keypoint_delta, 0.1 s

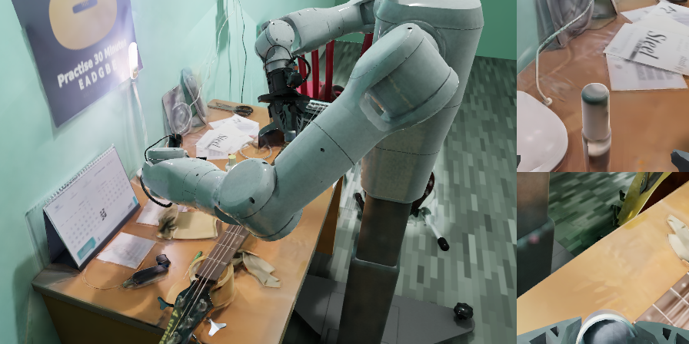R 83 574 999, 17 69 -70, -89 -20 -42, 28. L -201 669 994, -3 49 87, 100 1 3, 78. Camera 775, 0 57 82, 100 0 0

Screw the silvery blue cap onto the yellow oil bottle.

R480500492460463457510471484 L500500500504500500495500500
